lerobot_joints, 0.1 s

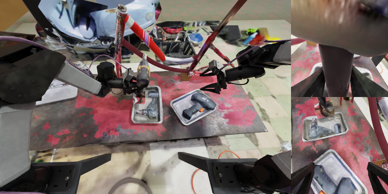R joints -13 120 74 -43 -48 -87, 387 -311 245, 18 72 -67, 97 -26 -2, 89. L joints -23 144 69 50 64 15, 391 20 211, 1 -98 -18, -99 -4 14, 38. Camera 103 -2 641, 44 -1 -90, -2 -100 1
{"right_j1.pos": -12.9, "right_j2.pos": 120.3, "right_j3.pos": 74.3, "right_j4.pos": -43.3, "right_j5.pos": -47.7, "right_j6.pos": -87.2, "right_grip.pos": 99, "left_j1.pos": -22.9, "left_j2.pos": 143.9, "left_j3.pos": 69.1, "left_j4.pos": 49.7, "left_j5.pos": 64.3, "left_j6.pos": 14.9, "left_grip.pos": 43}

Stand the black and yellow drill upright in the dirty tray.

{"right_j1.pos": -12.9, "right_j2.pos": 120.3, "right_j3.pos": 74.3, "right_j4.pos": -43.3, "right_j5.pos": -47.7, "right_j6.pos": -87.2, "right_grip.pos": 100, "left_j1.pos": -23.0, "left_j2.pos": 147.4, "left_j3.pos": 75.4, "left_j4.pos": 60.9, "left_j5.pos": 69.4, "left_j6.pos": 14.1, "left_grip.pos": 0}
